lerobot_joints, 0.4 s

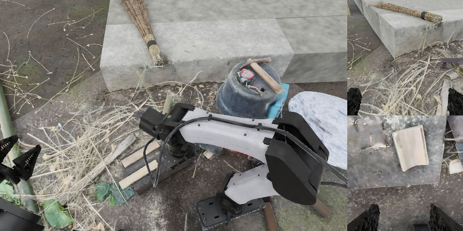R joints 39 75 48 -63 9 25, 170 -111 126, 10 -13 -99, 20 -97 15, 49. L joints 50 89 56 -57 80 89, 289 294 249, 74 -65 -17, -65 -76 3, 80. Camera -100 7 795, 53 -18 -83, -32 -95 0
{"right_j1.pos": 38.6, "right_j2.pos": 74.8, "right_j3.pos": 47.5, "right_j4.pos": -62.5, "right_j5.pos": 9.5, "right_j6.pos": 25.5, "right_grip.pos": 52, "left_j1.pos": 50.0, "left_j2.pos": 89.4, "left_j3.pos": 56.0, "left_j4.pos": -57.5, "left_j5.pos": 79.8, "left_j6.pos": 89.4, "left_grip.pos": 86}

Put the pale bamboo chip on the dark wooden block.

{"right_j1.pos": 30.2, "right_j2.pos": 65.3, "right_j3.pos": 42.4, "right_j4.pos": -61.3, "right_j5.pos": 8.3, "right_j6.pos": 39.4, "right_grip.pos": 52, "left_j1.pos": 50.2, "left_j2.pos": 89.1, "left_j3.pos": 55.1, "left_j4.pos": -57.2, "left_j5.pos": 80.1, "left_j6.pos": 87.9, "left_grip.pos": 87}
